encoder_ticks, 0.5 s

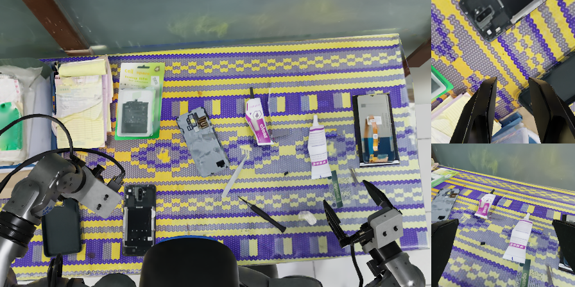R joints 13 -15 -71 -41 24 47 80, 164 -269 177, 88 39 -27, 40 -92 -2, 82. L joints -87 102 -81 -19 -13 -12 -77, 202 217 118, -7 -10 -99, -79 61 0, 28. Camera 109 -22 937, 21 -1 -98, -4 -100 0
2198,1881,1236,1581,2319,2583,2961,82,1060,3203,1126,1827,1904,1913,1177,28

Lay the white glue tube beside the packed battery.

2198,1881,1236,1581,2319,2583,2961,82,1068,3220,1120,1894,1888,1841,1169,30
